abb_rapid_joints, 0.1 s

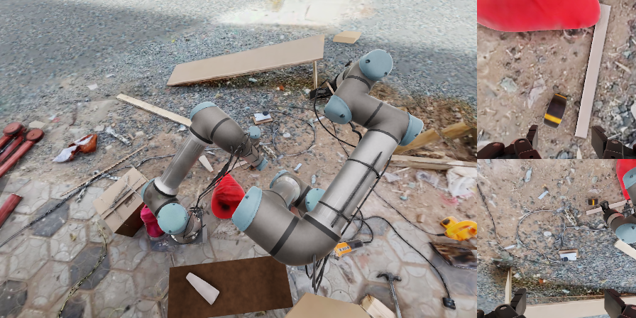R joints 45 -127 110 -95 -70 -42, 372 -354 843, 49 0 -87, -2 100 -1, 88. L joints 37 -35 102 -159 -89 9, 472 -103 199, 2 -2 -100, 88 47 1, 64. Camera -194 35 1471, 46 -3 -89, -10 -99 -2
T_ROB_R: MoveAbsJ [45.5,-127.4,110.4,-95.1,-70.2,-41.8], vmax, fine, tool0;
T_ROB_R: g_MoveTo 87.6;
T_ROB_L: MoveAbsJ [36.9,-34.5,102.1,-159.0,-89.4,9.3], vmax, fine, tool0;
T_ROB_L: g_MoveTo 63.6;

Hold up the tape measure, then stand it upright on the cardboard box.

T_ROB_L: MoveAbsJ [35.4,-25.5,92.2,-156.2,-90.1,11.7], vmax, fine, tool0;
T_ROB_L: g_MoveTo 63.9;
